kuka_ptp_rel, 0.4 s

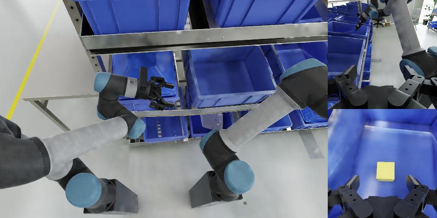R joints -248 -48 72 -124 -49 -75, 562 -907 162, 65 13 -75, 18 -98 0, 84. L joints -225 -93 133 -190 -134 21, 315 -68 346, -5 -93 -35, -100 5 0, 85. Camera -110 -1 964, 51 -3 -86, -8 -100 -1

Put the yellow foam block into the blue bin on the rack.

R: PTP_REL {A1 -0.02, A2 0.04, A3 -0.11, A4 0.08, A5 -0.01, A6 -0.03}
L: GRIP(85.0)
